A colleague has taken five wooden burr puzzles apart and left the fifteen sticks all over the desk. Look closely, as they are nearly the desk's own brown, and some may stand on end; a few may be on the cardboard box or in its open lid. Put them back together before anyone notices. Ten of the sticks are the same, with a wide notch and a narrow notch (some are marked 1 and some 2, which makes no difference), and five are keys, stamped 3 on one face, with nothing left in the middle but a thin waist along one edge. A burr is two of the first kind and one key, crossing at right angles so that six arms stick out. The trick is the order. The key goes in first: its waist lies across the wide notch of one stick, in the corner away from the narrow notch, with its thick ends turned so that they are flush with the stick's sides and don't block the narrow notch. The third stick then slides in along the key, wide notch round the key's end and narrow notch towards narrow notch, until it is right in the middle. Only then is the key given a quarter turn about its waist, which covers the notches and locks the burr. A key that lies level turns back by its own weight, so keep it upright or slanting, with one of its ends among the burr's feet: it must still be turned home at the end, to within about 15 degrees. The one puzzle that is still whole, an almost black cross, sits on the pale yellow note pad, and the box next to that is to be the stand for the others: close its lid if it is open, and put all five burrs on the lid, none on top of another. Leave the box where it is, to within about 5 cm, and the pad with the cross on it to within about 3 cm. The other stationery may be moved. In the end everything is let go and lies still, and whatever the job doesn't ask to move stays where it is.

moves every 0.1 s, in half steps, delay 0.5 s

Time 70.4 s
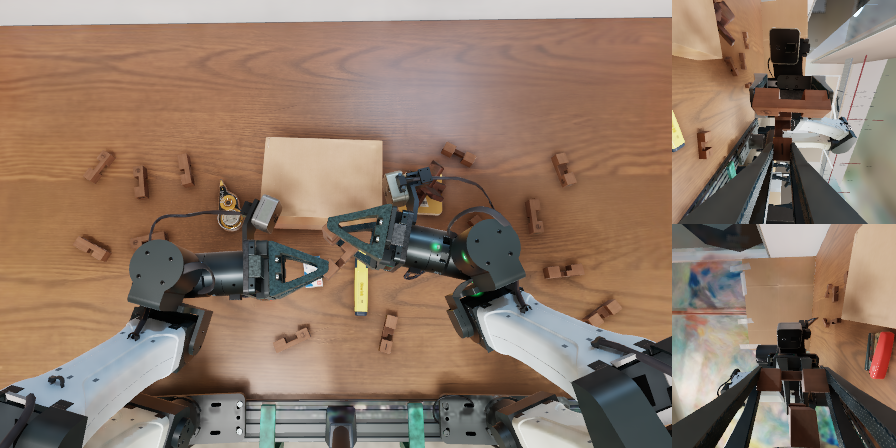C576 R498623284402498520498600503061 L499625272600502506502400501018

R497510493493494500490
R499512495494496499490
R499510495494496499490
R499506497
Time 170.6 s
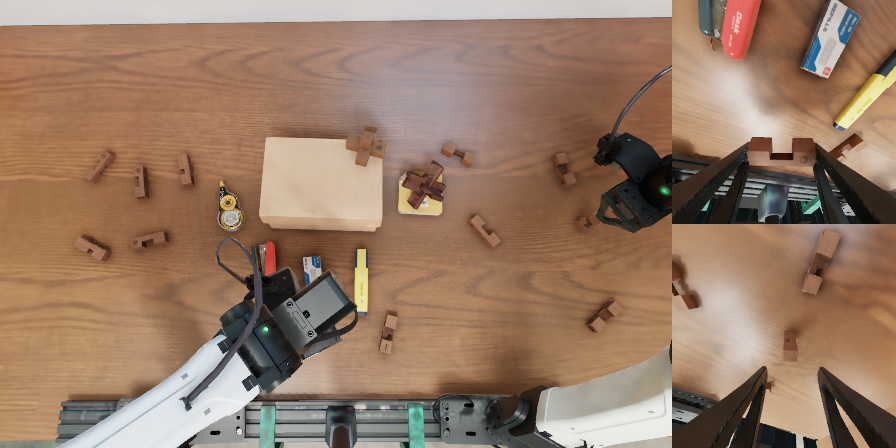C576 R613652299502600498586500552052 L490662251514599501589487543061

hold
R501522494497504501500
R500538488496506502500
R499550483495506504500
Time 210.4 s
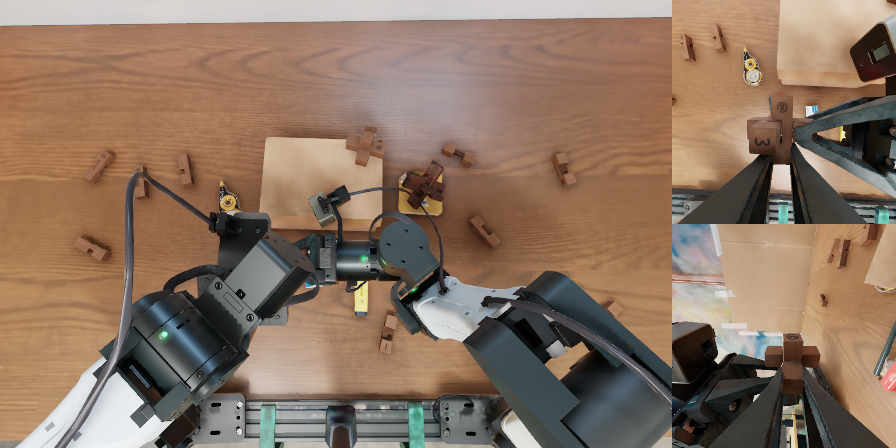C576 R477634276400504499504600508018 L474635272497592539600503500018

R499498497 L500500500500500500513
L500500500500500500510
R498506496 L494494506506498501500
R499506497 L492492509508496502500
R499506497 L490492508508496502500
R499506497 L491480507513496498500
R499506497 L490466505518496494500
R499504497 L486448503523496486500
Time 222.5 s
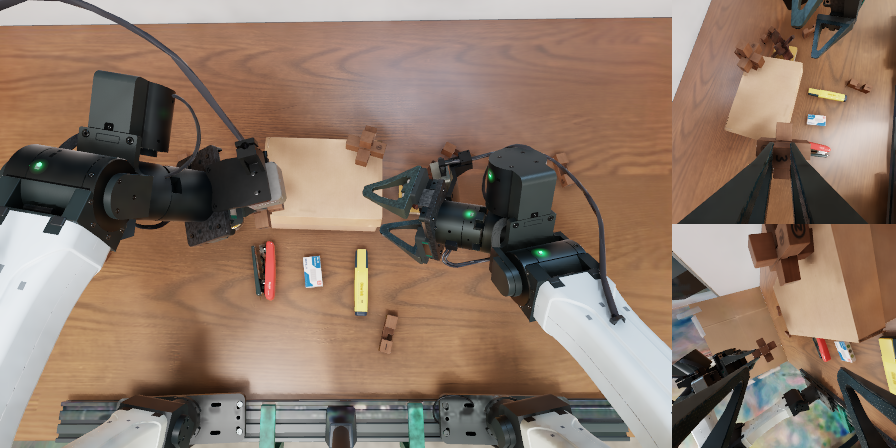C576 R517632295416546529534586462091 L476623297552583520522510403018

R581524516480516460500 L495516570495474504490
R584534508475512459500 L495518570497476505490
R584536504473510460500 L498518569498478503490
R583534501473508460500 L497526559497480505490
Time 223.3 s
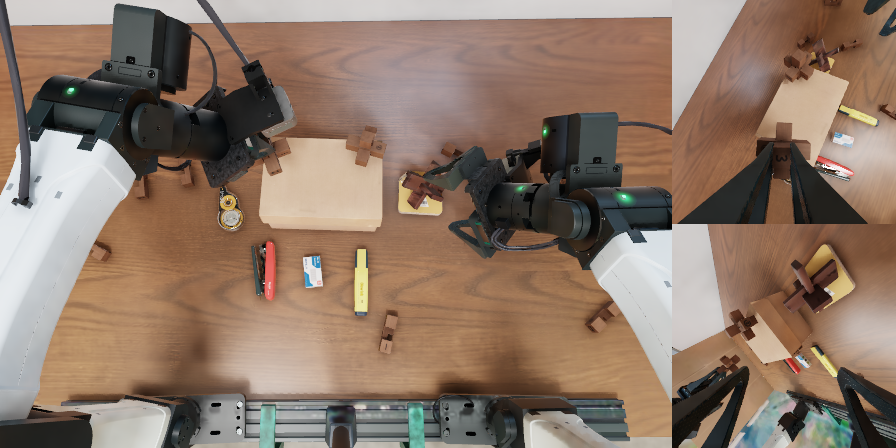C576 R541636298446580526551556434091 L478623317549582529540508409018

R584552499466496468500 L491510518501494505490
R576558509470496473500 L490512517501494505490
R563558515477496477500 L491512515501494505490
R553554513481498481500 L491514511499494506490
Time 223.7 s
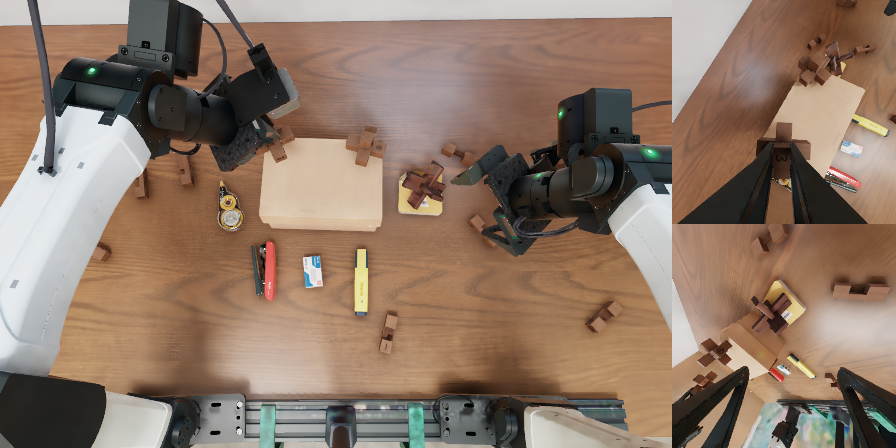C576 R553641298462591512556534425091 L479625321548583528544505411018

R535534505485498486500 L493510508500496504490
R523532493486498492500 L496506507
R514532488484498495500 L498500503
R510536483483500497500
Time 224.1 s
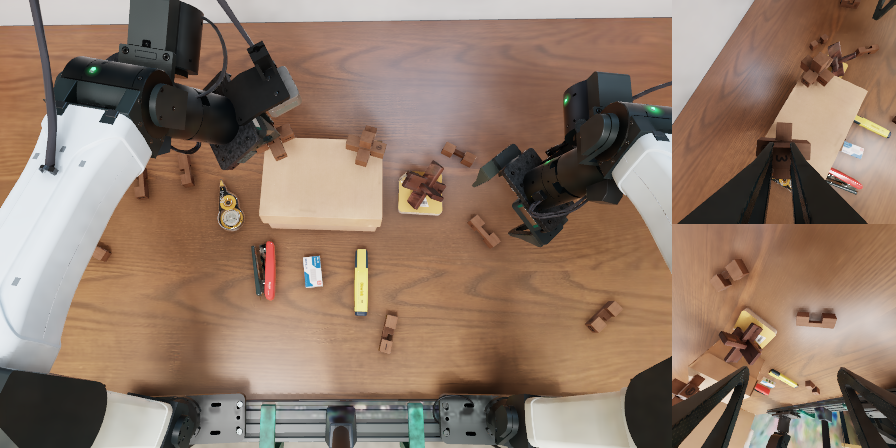C576 R564649300473596498560515421091 L479626322547583530545506411018

R510536483483500497500
R508530484486500496500
R508528484488500497500
R506530483488500497500
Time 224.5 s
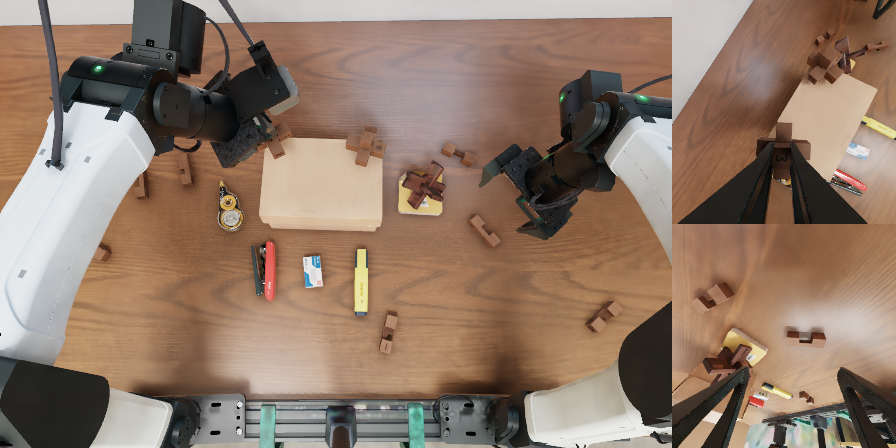C576 R568654301478597493561508421091 L478627323545584530547507412018

R505532480485500498500
R506532478485500498500
R505528480487500499500
R506520483489500498500
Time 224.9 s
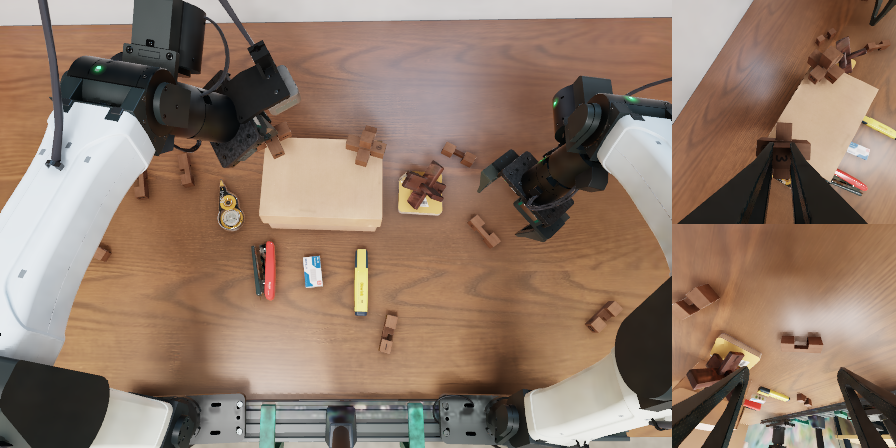C576 R569658300478597489561505421091 L478627323545584530547507412018

R506518483489500498500
R503518483489500498500
R503518483489500498500
R503516483491500499500
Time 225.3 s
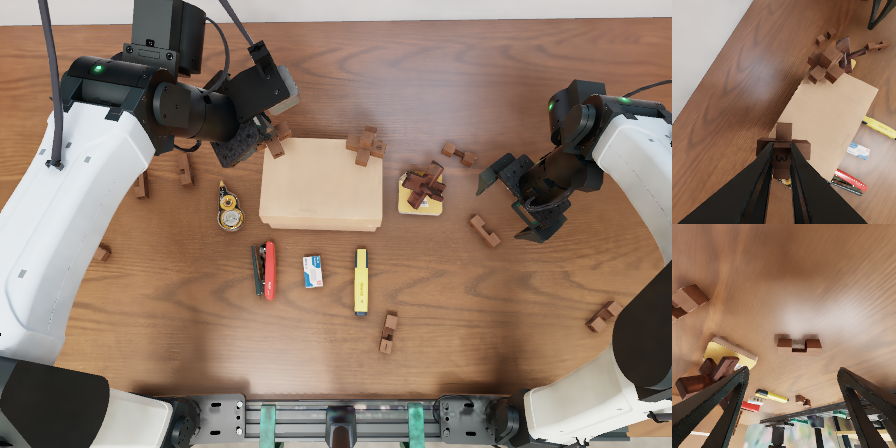C576 R569660300478597486561502421091 L478627323545584530547507412018

R504514486494500499500
R503510488
R500508488
R500504493
R499502497
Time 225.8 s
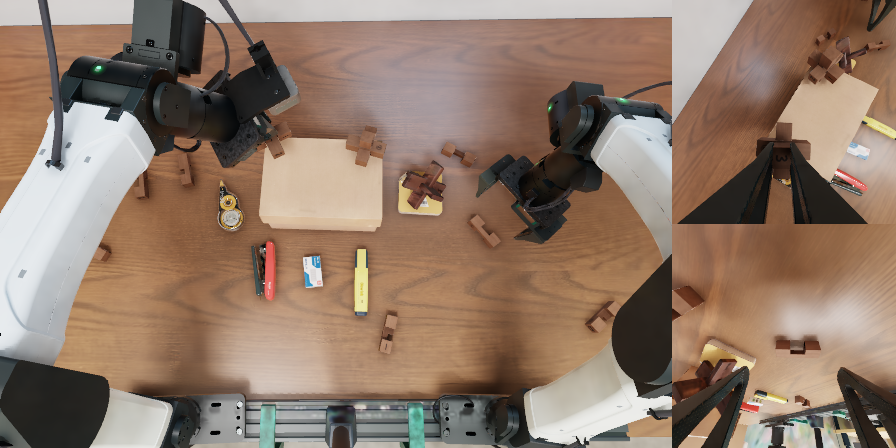C576 R569661299478596485561501421091 L478627323545584530547507412018

R499502497
hold
hold
hold
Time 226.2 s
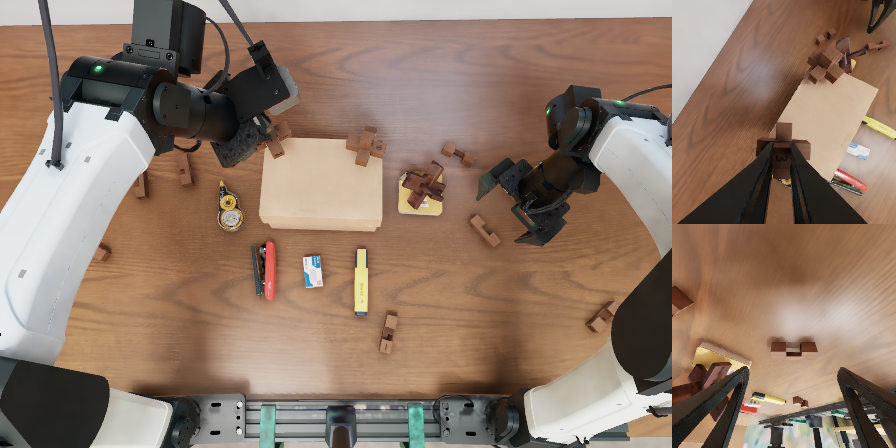C576 R570662298479596483561499421091 L478627323545584530547507412018

hold
L505518503496500500490
L510532506492500502490
L512540507490500501490
L511532504492500502490
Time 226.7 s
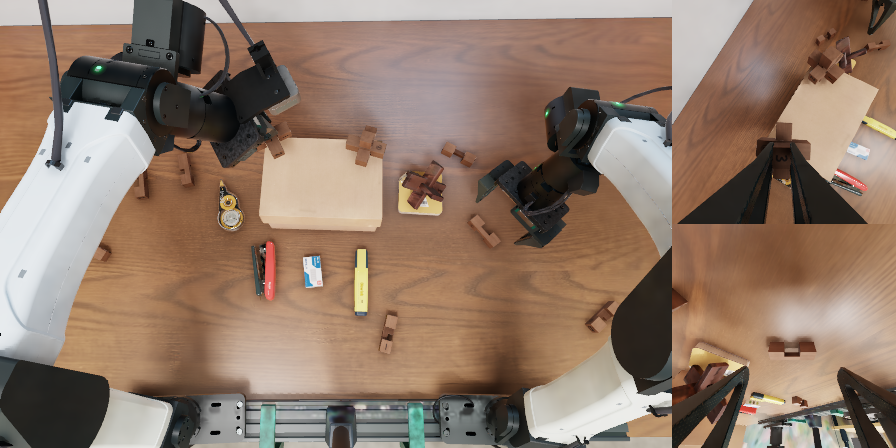C576 R570662298479596482561499421091 L478627323545584530547507412018

L510522503495500501490
L507518504495500501490
L507518504
L507520504495498501490
L507518504
L505520503495498501490
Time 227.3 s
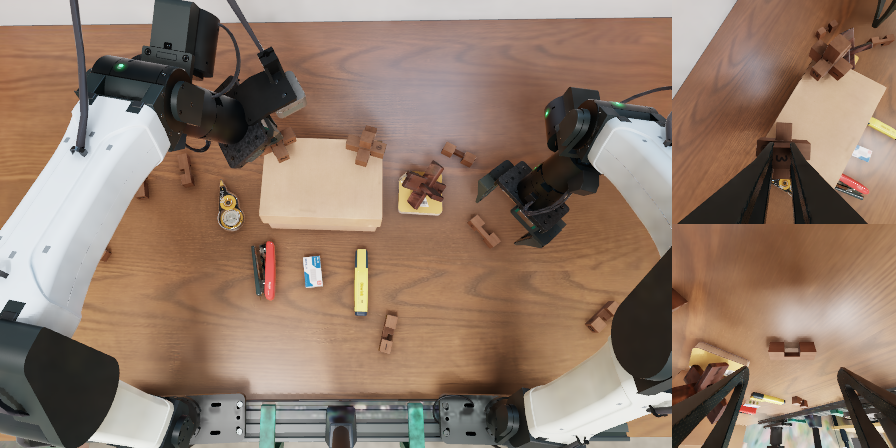C576 R570662298479596482561499421091 L479633324544586526546503411018

L502520501
L502514501
L500514500
L501514498
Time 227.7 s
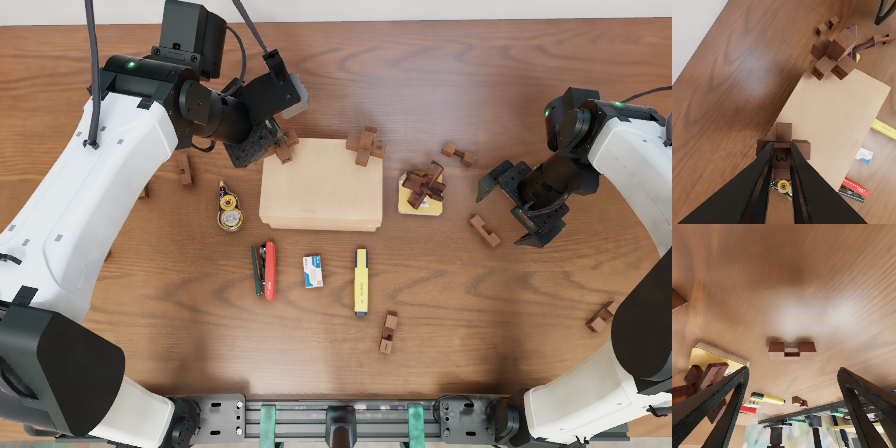C576 R570662298479596482561499421091 L480635325544586524547501412018

L501514498
L501514498
L501514498
L501514498
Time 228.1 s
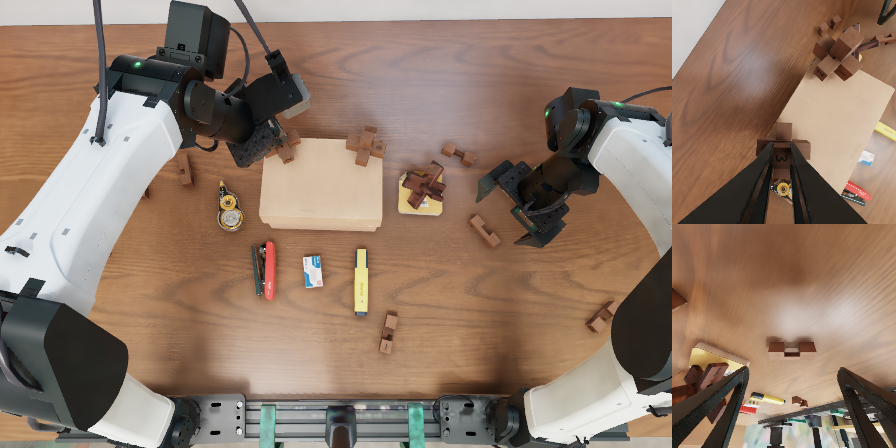C576 R570662298479596482561499421091 L480636325544586524547500412018

L499512497
L499512497
L499512497
L500512496
L499512497
L499512497
L499512497
L499510497
L499510497
L499510497
L499506497
L500500500500500500490
L500500500500500500527
L499502497500500500527
L499500497500500500521
L495488497
L493488496
L493488496
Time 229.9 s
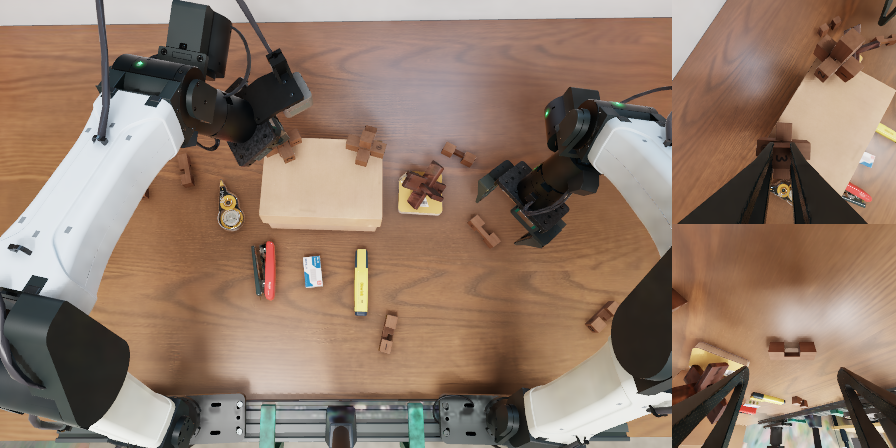C576 R570662298479596482561499421091 L481637326544586524547500412022

L493472496505498499500
L493458496510498499500
L494436494515498498500
L495412492521500496500
L495396490525500494500
L497394486526500492500
L470430491519506504500
L444466496510514515500
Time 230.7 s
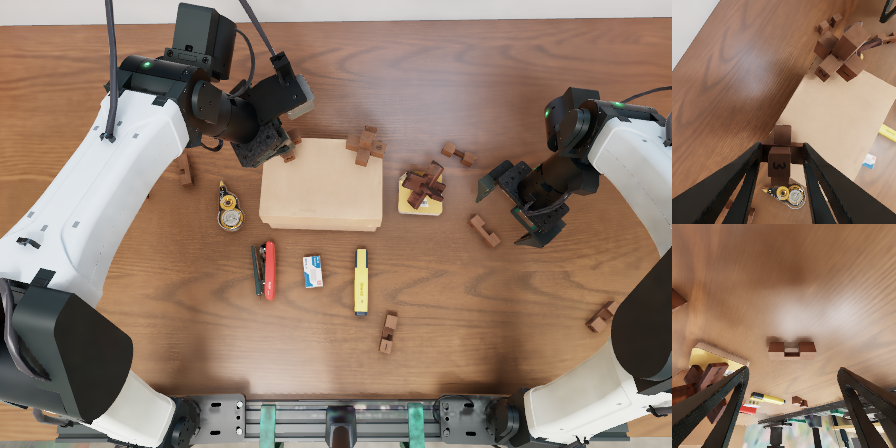C576 R570662298479596482561499421091 L481637326544587524547500412043

L424500510505516522540
L417508534510516522540
L433514530508514519526
L433520525504514516508
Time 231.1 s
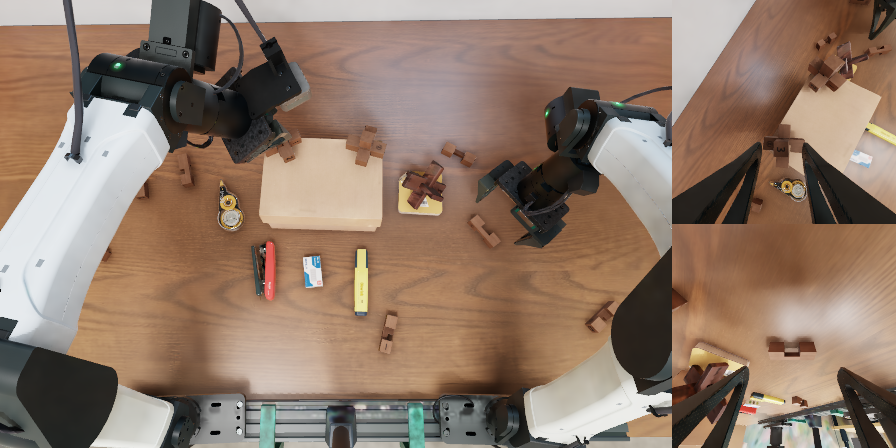C576 R570662298479596482561499421091 L481626324546583532546508412043

L430520523502514515500
L426520526502514515500
L422526521502514515500
L421530518501514514500
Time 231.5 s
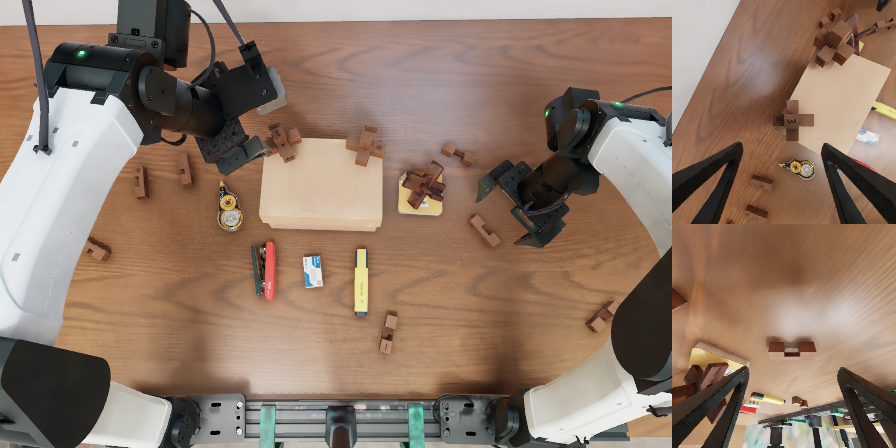C576 R570662298479596482561499421091 L469630325539588527541510409087

L421530515501514514500
L422532514500516512500
L422534509498516511500
L422534509498516511500
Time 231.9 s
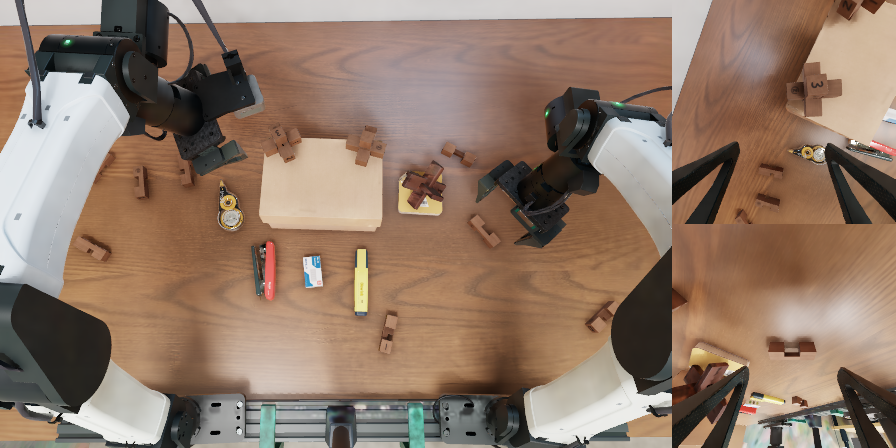C576 R570662298479596482561499421091 L459637327533592522536509407090

L423536507499514509500
L428534508499514509500
L435530507500512507500
L450520510501510505500
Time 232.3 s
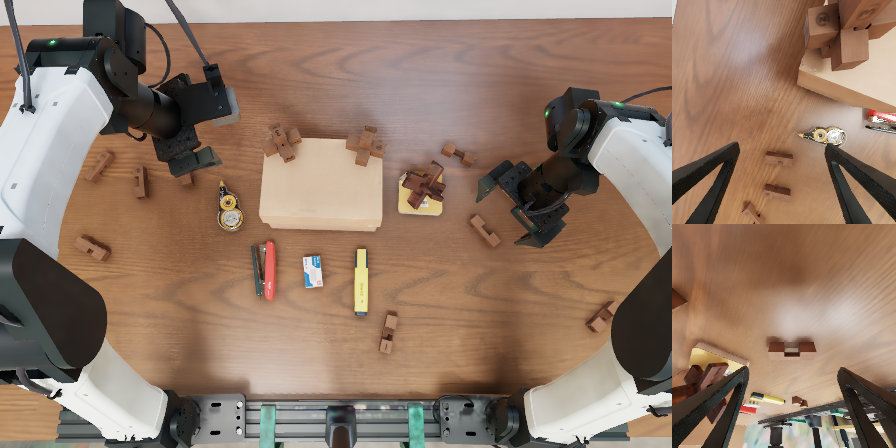C576 R570662298479596482561499421091 L447646328529594516531506405090

L462514505502508504500
L469510505502506501500
L474510501
L475512499500502500500
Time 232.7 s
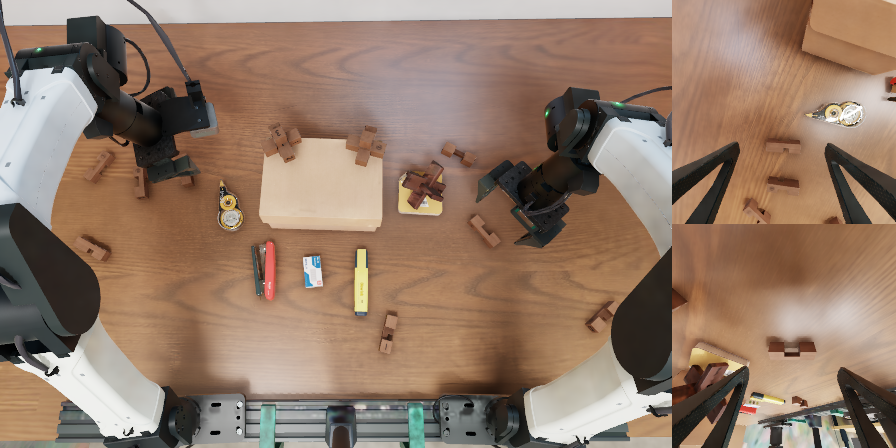C576 R570662298479596482561499421091 L437655327526596510527503404090

L478510498
L480512498498502499500
L481514496
L480516495496500500500
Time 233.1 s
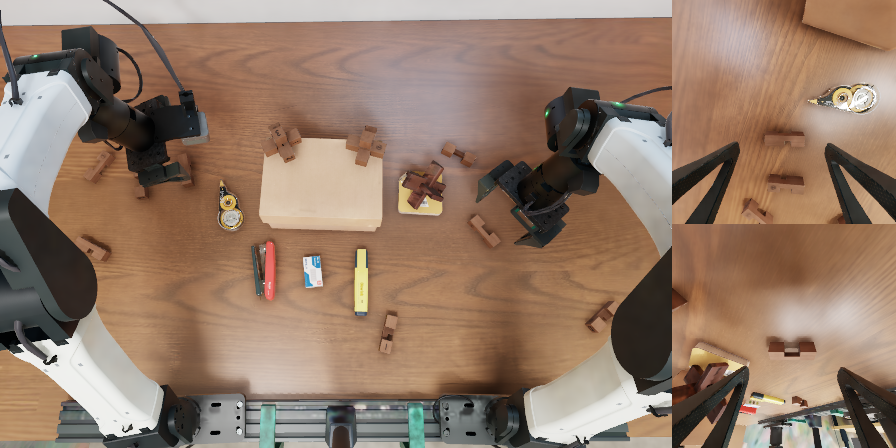C576 R570662298479596482561499421091 L433659327525596507524501403090

L481512496
L483506497
L487500499
L488498500
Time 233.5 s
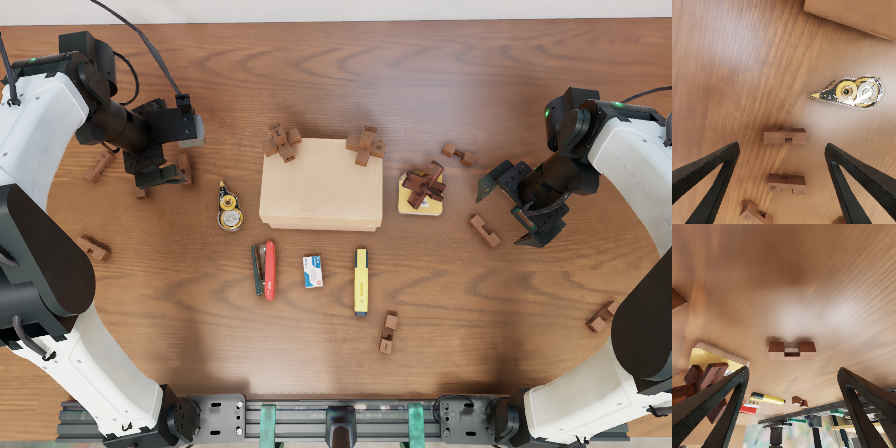C576 R570662298479596482561499421091 L431661326525597506524500403090

L488498500
L488498500
L491498499
L495498501
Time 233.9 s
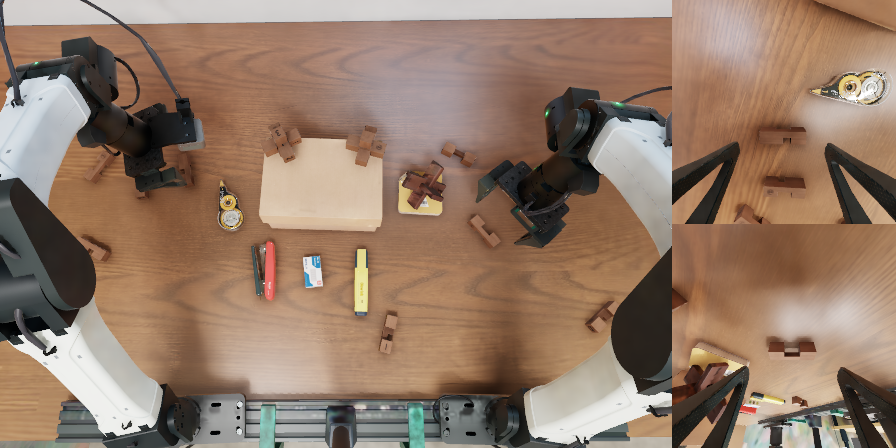C576 R570662298479596482561499421091 L430662326525597505524498403090

hold
hold
hold
R489518491497498501500 L500520496498498499500
R480534483 L503538490
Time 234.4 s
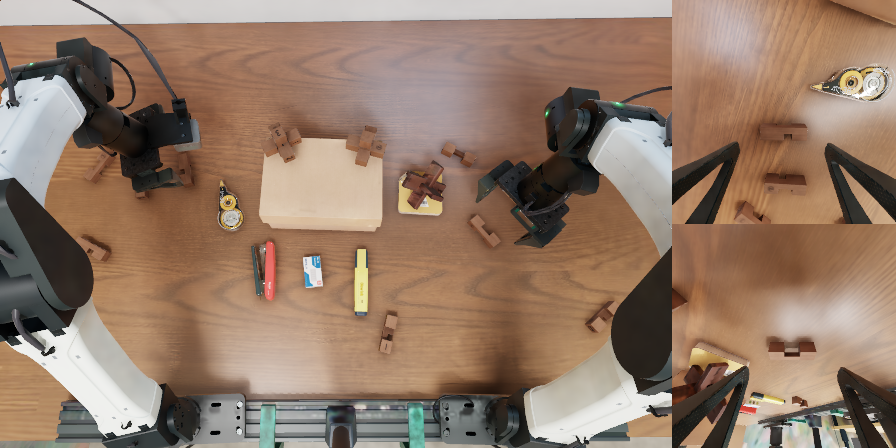C576 R570662298479596482561499421091 L429662326525597505524499403090

R475542476495498501500 L505552484494498499500
R477530479493498500500 L506544478489498498500
R479526488 L510536483492498498500
R484530492 L513528489
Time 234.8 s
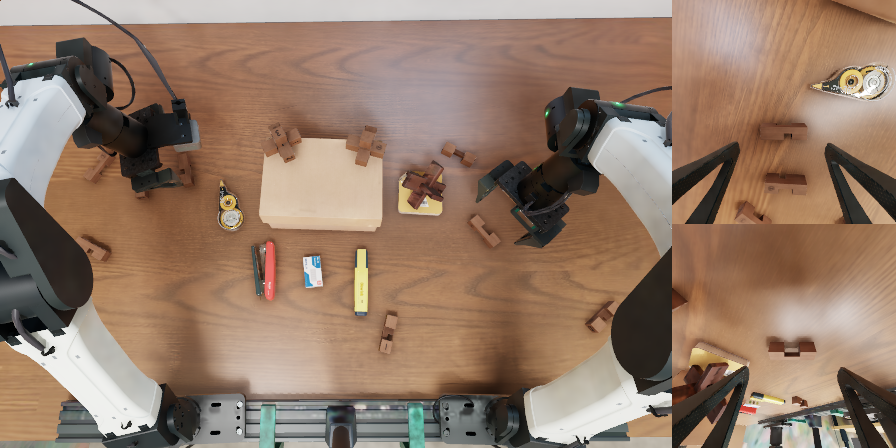C576 R570663298479596482561499421091 L429663326525597505524499403090

R485532486495502501500 L517526491
R486532485492502502500 L518526490
R484530488492500502500 L518524490496500500500
R490526494495500501500 L513516494498500499500
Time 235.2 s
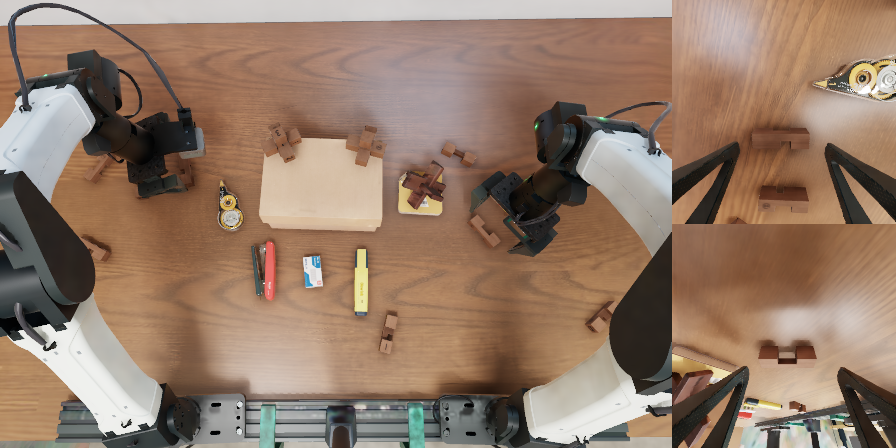C576 R568667295479596481562498422091 L429669325525597504524497403090

R495524497497502501500 L510508499
R499520502500502500500 L505504503500498500500
R498518499 L505504503
R499516495 L507502504
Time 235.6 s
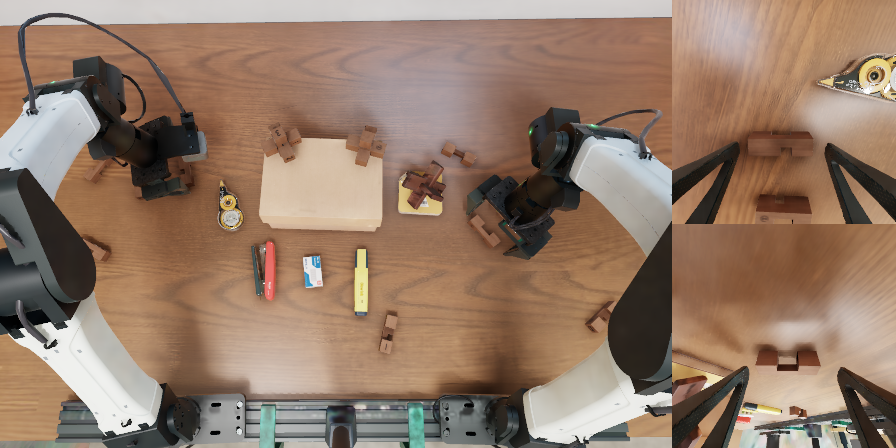C576 R568670294479596482562498422091 L429672325525597504524498403090

R497516493 L507500504
R495516492 L507500504
R495516492 L507498504
R495514492 L509498505
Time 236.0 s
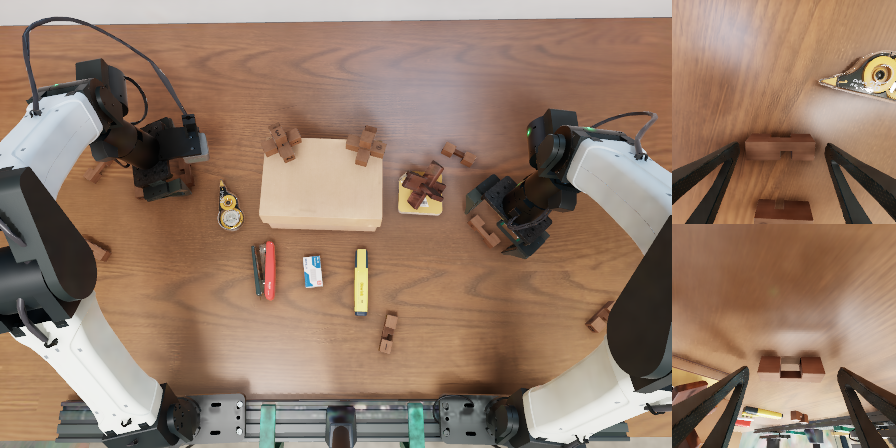C576 R568671295480597484562500422091 L429673325525597504524498403090

R497514493 L507498504
R498510496 L504498505
R498506499 L505500503
L503498502
hold
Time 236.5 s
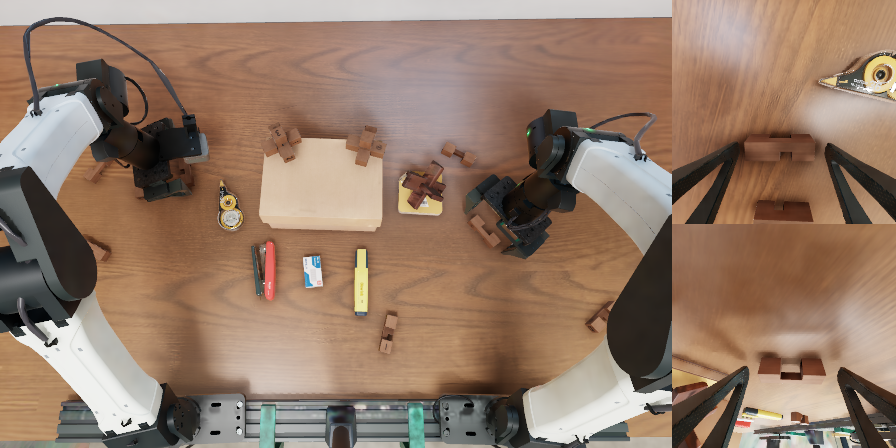C576 R568672295480596483562500422091 L429673325525597504524498403090

hold
hold
L503500502
L508500502503500499500
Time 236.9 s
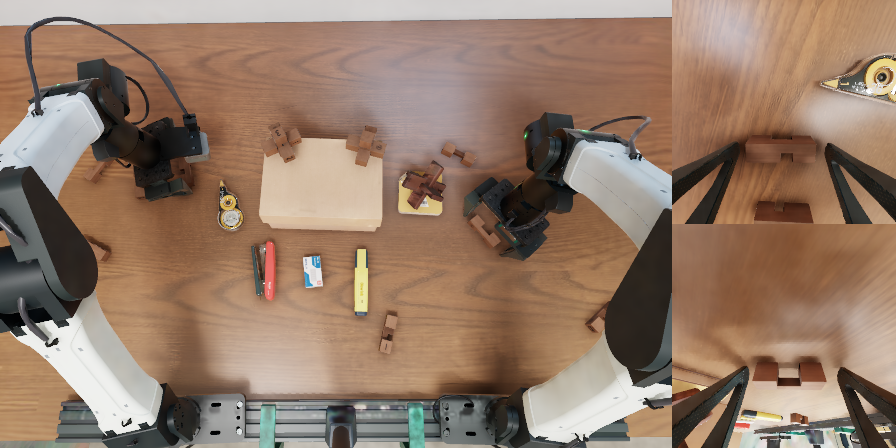C576 R567673294479596482562498421091 L430673325525597505525498403090

L508500502
L505500499
L502500492
L501500494
L501500494
L501500494
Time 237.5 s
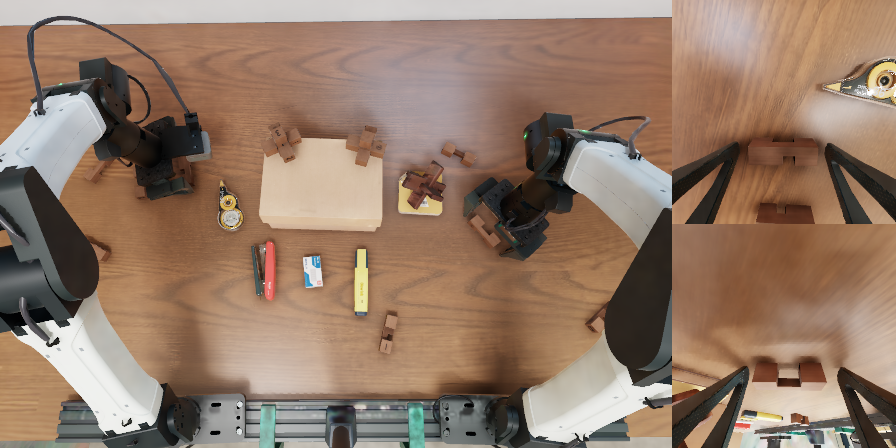C576 R567673294479596482561498421091 L430673326525597506525500403090

L501500494
L501500494
L501500494
L502498497
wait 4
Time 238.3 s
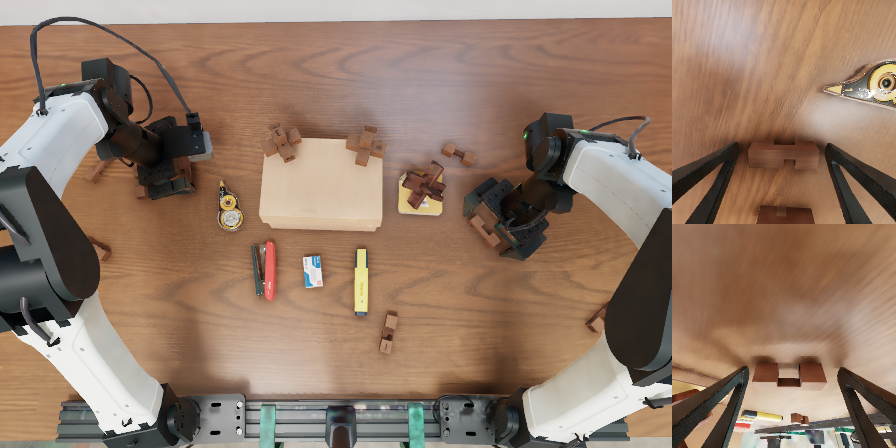C576 R567673294479596482561498421091 L430673326525597505525499403090

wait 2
R500498500500500500460 L500496500
R500498500500500500460 L500494500
R500488500500500500460 L500494500500500500460
R500478500500500500460 L499494502500500500460
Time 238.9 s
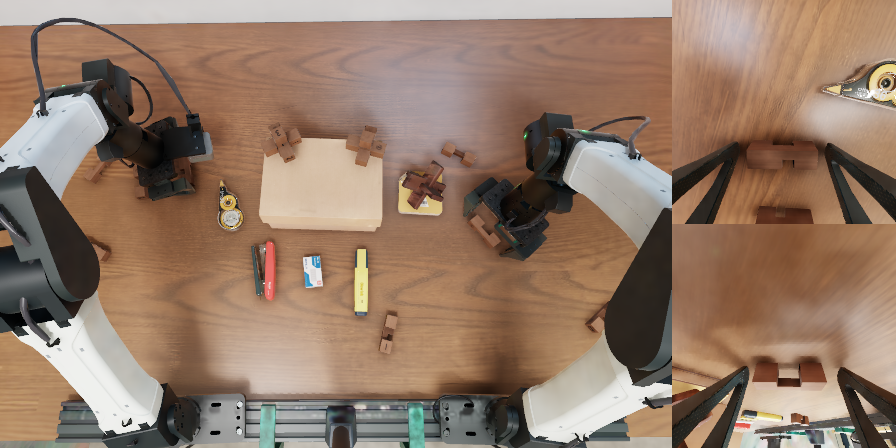C576 R567673294479596482561498421091 L431673326525597506525499403090

R501458503501500498460 L499484502502500501460
R501436505503500499460 L501474503502500501460
R502442515508500498490 L500452504502500501460
R502454520511500497490 L498432508503500502460
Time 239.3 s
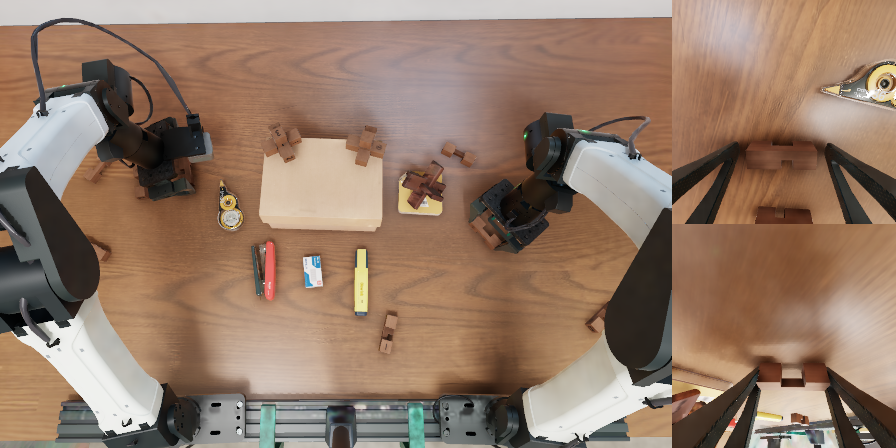C576 R567673294479596482561498421061 L431673326525597506525499403070

R501452526515492502490 L502430515504490498490
R500442531518482509490 L508436519504480493490
R499436544528474512490 L512452514499474490490
R500438554533468515490 L515462509496472488490
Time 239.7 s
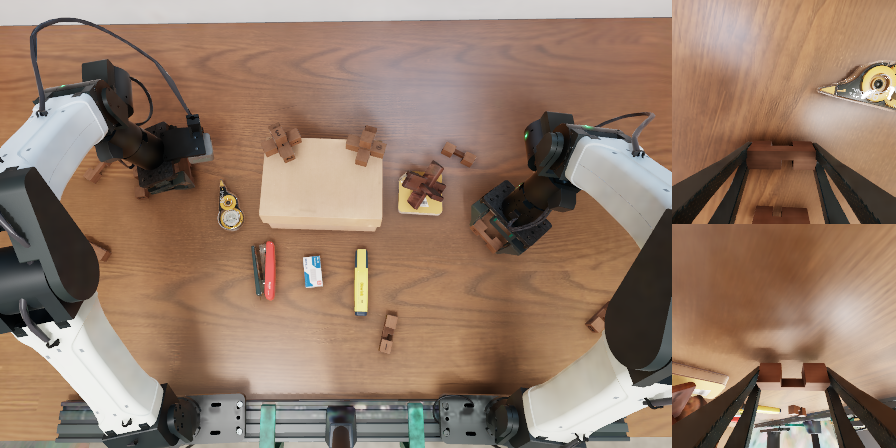C576 R567669293479595478561496421061 L431672323526596502525496403061

R499440556536464514490 L515464509496470488490
R503442558536462514490 L516464508497468486490
R504444556537462513490 L519462507497468486490
R504446556539460512490 L521462501492468486490
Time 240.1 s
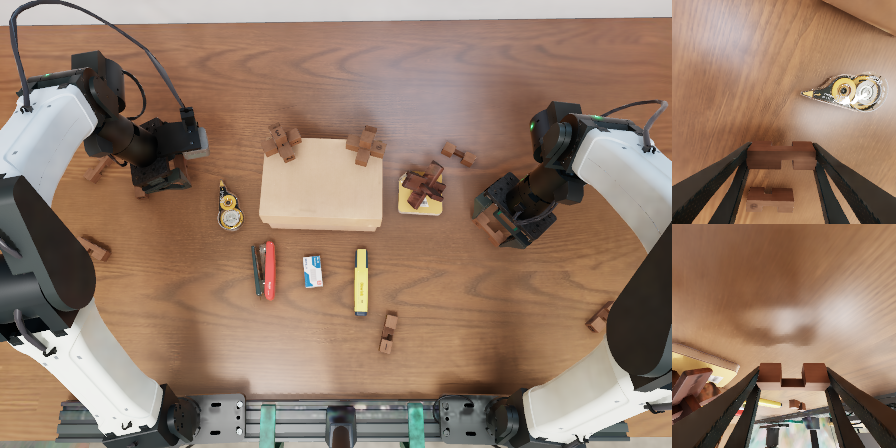C576 R567666296477596481566501425061 L433665322529596500531491405061

R502448555539458512490 L522468495488466486490
R501448557540456510490 L523474493486466485490
R500448563544456508490 L523474493486466485490
R498452562543456507490 L523474488484466484490
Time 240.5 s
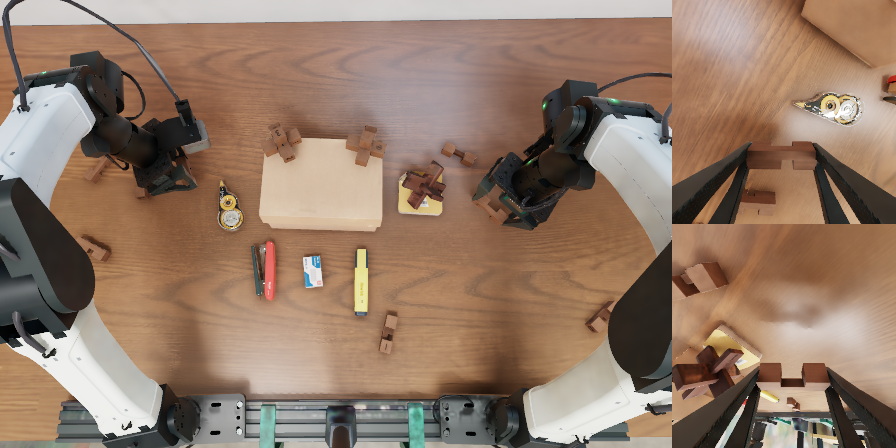C576 R566660305472596492577517438061 L435663321535594500544484412061

R495452558542458504490 L522474487483464485490
R495454558542458504490 L522474487481464484490
R493456554540458503490 L521474489481466484490
R490454555541456501490 L521474489481466484490
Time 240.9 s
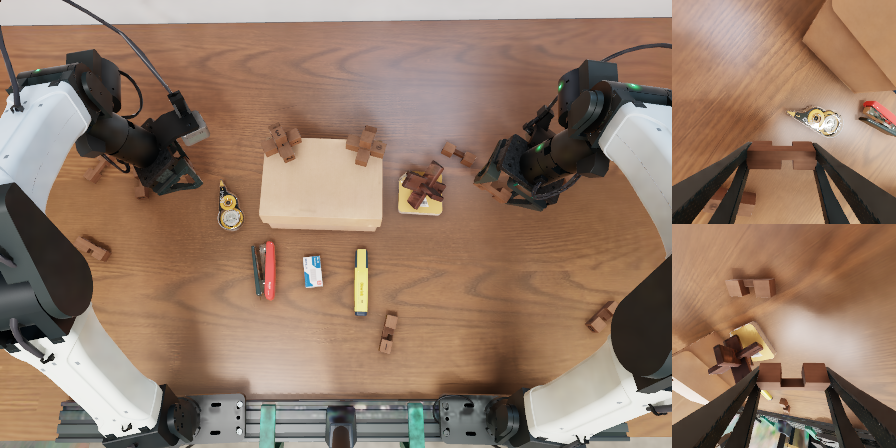C576 R566655312468595502586530458061 L439660319541591499556474422061

R487456553540456499490 L521474489480466486490
R482456552540456499490 L521474489479466485490
R479456550540458496490 L520474491479466485490
R473454549540456496490 L520474491479466485490
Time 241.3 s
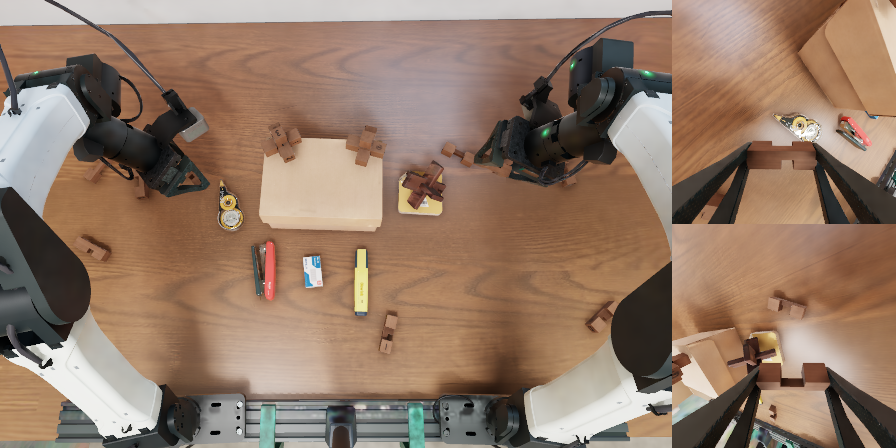C576 R565650320464592513591538482061 L442658316548588497566462435061

R462452547541456494490 L518474490479466485490
R455450548541456494490 L518472490478466487490
R452450541539458493490 L518472490478468487490
R454450538535462493490 L514474492479472488490
